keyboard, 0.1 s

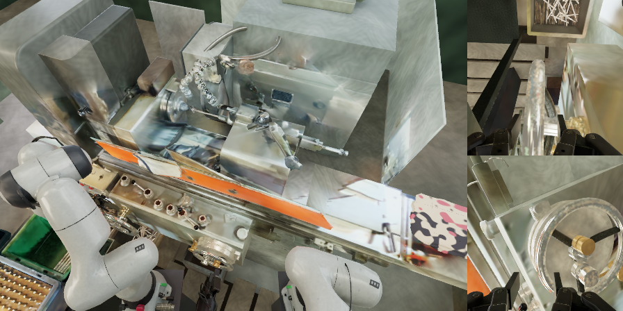R -100 1186 217, 15 29 94, -45 87 -19, 44. L -660 1224 494, 44 89 -12, 30 -2 95, 48. Camera 1169, -1 82 57, 100 2 0

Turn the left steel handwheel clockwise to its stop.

-
